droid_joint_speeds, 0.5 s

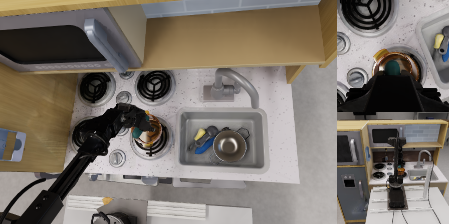R joints -9 3 34 -1 44 14, 281 -53 158, 14 -6 -99, -40 -92 0, 24. Camera 153 -249 767, 25 19 -95, 6 -98 -18

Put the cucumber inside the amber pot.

[-0.02, 0.20, 0.05, 0.00, -0.25, -0.02, 1.00]
